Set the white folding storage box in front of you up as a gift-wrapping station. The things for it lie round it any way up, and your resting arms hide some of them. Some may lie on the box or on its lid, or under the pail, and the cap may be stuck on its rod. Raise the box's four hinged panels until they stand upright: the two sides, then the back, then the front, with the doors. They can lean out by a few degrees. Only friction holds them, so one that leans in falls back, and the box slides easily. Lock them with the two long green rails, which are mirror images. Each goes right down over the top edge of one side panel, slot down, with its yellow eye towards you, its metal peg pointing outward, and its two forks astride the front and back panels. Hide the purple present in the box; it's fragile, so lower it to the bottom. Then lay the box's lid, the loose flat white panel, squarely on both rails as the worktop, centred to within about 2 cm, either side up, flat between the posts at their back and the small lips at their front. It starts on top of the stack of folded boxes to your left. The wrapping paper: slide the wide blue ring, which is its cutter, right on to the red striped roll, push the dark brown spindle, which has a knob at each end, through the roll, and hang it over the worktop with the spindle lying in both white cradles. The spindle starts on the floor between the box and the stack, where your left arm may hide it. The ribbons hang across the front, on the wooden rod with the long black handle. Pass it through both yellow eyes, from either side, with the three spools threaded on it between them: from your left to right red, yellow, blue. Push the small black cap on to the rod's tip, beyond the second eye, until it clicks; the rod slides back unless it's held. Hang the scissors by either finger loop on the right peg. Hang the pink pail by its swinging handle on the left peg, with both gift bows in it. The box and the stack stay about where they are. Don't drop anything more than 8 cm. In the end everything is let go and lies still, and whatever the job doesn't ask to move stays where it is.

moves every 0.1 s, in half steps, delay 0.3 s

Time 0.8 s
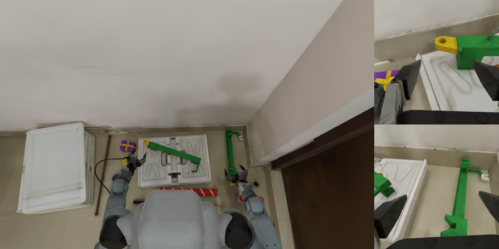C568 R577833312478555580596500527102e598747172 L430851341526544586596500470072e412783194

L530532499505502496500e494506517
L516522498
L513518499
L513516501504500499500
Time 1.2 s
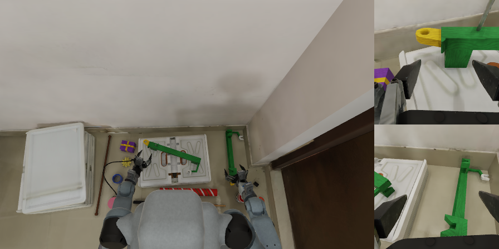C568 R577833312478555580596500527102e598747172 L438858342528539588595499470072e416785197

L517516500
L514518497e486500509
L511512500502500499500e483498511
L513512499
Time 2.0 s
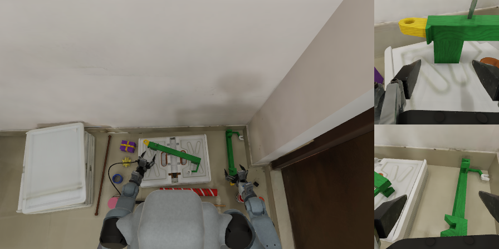C568 R577833312478555580596500527102e598747172 L443864342529535589595499469072e415787200

hold
hold
L508506516
L515512533
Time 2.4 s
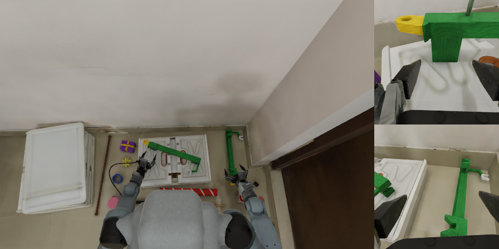C568 R577833312478555580596500527102e598747172 L443865341530535589595499469072e415787201

L515514539
L511516530
L508514522e490506530
L505510513e484502521
L502506512
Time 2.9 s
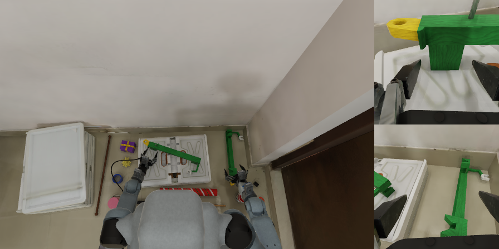C568 R577833312478555580596500527102e598747172 L446866347530534589595499468072e417789206

L502506512
L503506514
L505508513
L505508513e490502519
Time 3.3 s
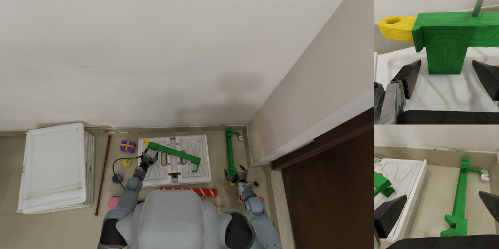C568 R577833312478555580596500527102e598747172 L447868350530535589595499468072e415790210

L505506513e488500519
L503504507500500500460
L501502502500500500460
L497502499500500500460
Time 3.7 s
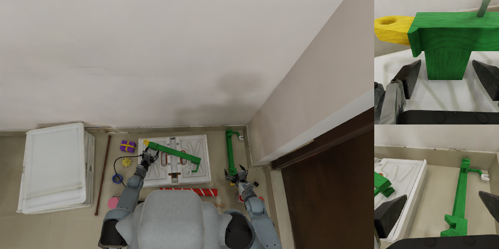C568 R577833312478555580596500527102e598747172 L448869353530535589595499468072e415791213

L500502500500500500460
L500502500500500500460
L500502500500500500460
hold
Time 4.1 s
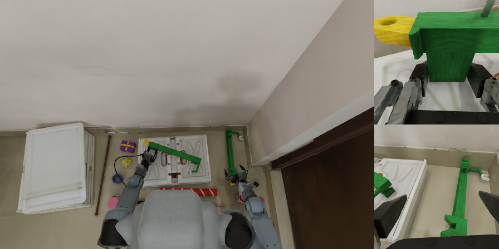C568 R577833312478555580596500527102e598747172 L448869354530535589595499468046e415791214

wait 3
L494470496
L488436496500498500490
L458412490501490502490
L435406486499484503490
L428430480499484503490
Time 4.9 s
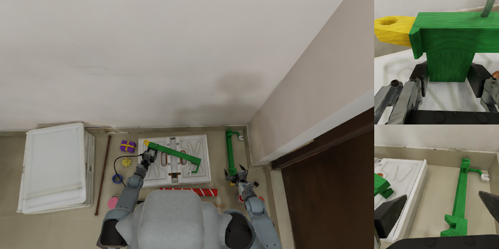C568 R577833312478555580596500527102e598747172 L447867353530536588595499468046e413790212

L436444484501486502490
L438460483499486503490
L460470490501492502490
L460470490501492502490
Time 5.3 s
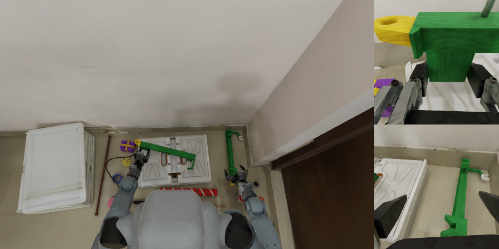C568 R577833312478555580596500527102e598747172 L435854349520539590598500478046e408785202

L448468486497488503490
L433462482497486503490
L459466492501492502490
L460470490501490502490
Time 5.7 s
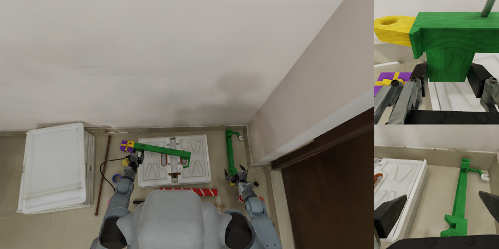C568 R577833312478555580596500527102e598747172 L425849346512541590599502486046e407781196

L448468486499488503490
L435462482499486503490
L458470490499492503490
L460470490499492503490
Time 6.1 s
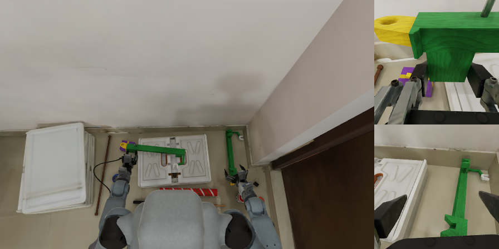C568 R577833312478555580596500527102e598747172 L414844343504543590600504494046e405778192

L448466486499488503490
L433460482500486504490
L458470490501492502490
L458470490499492503490
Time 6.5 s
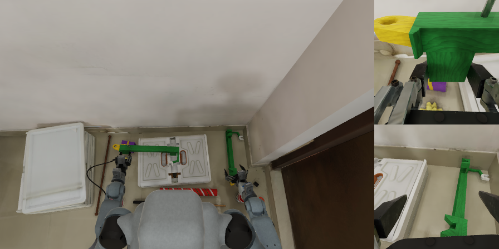C568 R577833312478555580596500527102e598747172 L404840339496545589600505501046e404775188

L448468486497488503490
L434458484500486504490
L460470490501492502490
L459472488499490503490
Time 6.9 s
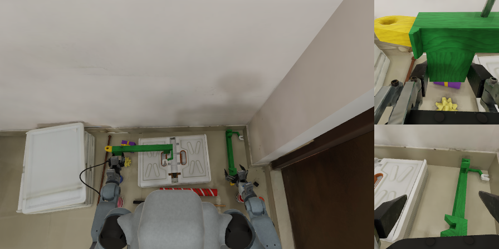C568 R577833312478555580596500527102e598747172 L393835336488547587599508509046e404772184

L447470484499488503490
L434460484500486504490
L457472488499490503490
L459474488501490502490
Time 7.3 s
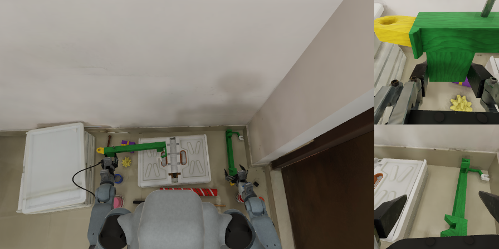C568 R577833312478555580596500527102e598747172 L383830333481548585598510517046e404770182

L447476479501486502490
L433474474501482504490
L458478484503490501490
L459484481503488501490
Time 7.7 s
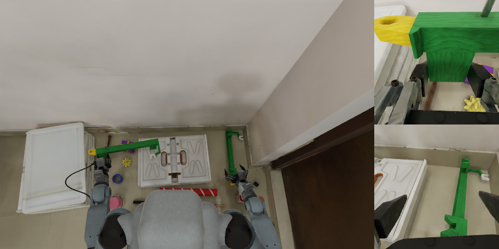C568 R577833312478555580596500527102e598747172 L375826330474549583597511523046e404769180

L446484476503484501490
L435484469505480502490
L456486480503486503490e519506495
L457490478503486501490
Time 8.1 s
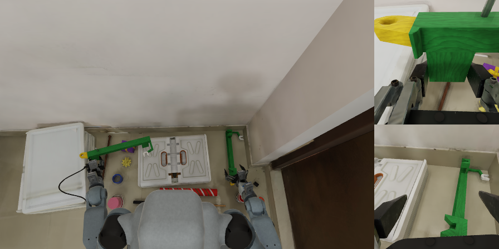C568 R577833312478555580596500527102e598747172 L362823325464548580593513535046e407769178

L443486474504484500490
L430484469505480502490
L454488479503486503490
L457486482504486500490
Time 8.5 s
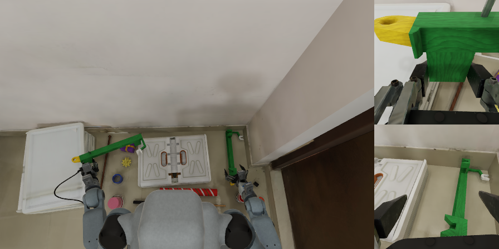C568 R577833312478555580596500527102e598747172 L352822320455547576588513545046e411770177

L443484474504482500490
L430484467503480503490
L456490480503488503490e496498500
L456490480505486502490e494498500
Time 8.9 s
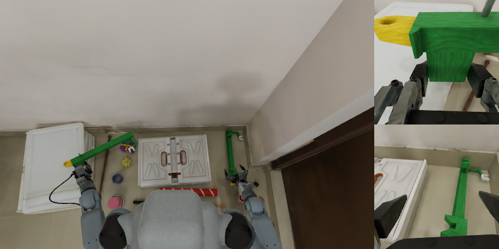C568 R577833312478555580596500527102e598747172 L341820314446545571582513555046e413771177

L445488474505482502490
L432486466503480503490
L456486480503488501490
L455488478504486500490
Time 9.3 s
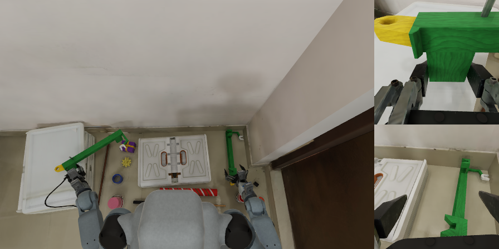C568 R577833312478555580596500527102e598747172 L331819309437543565575512565046e413772178

L443488474507482502490
L430486467508478503490
L454490479505486502490e490502508
L454490479504486500490e488502509
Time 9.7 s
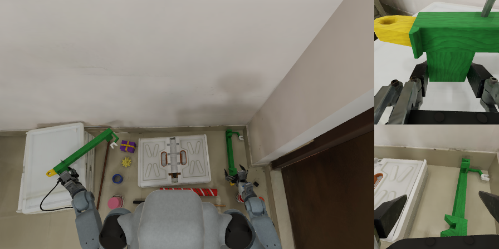C568 R577833312478555580596500527102e598747172 L320817304430541559568512573046e414774180

L441490475507482502490
L430488469510478503490
L454492481507484502490
L454494479507484502490
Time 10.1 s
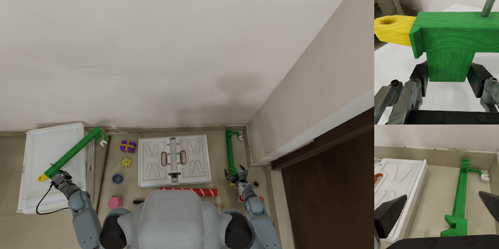C568 R577833312478555580596500527102e598747172 L309816298423539551558509581046e413776182

L447492477510482503490e491510521
L443492473510482503490e488508519
L454492481507486502490
L472492487504492500490
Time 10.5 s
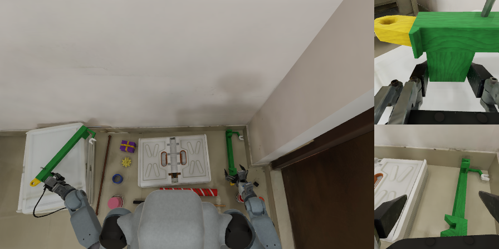C568 R577833312478555580596500527102e598747172 L299816293417535543547506588046e413779187

L483502494503496501490
L486510497503496501490
L487514499
L489508500503498501490
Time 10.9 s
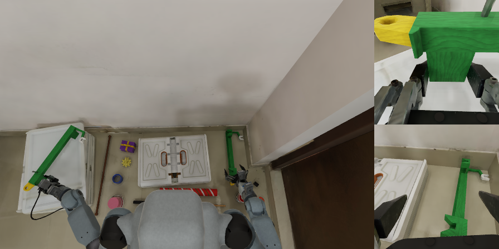C568 R577833312478555580596500527102e598747172 L291816289413534537540503592046e412780190

L491506499503498503490
L492506501
L493510498503498501490
L493508498
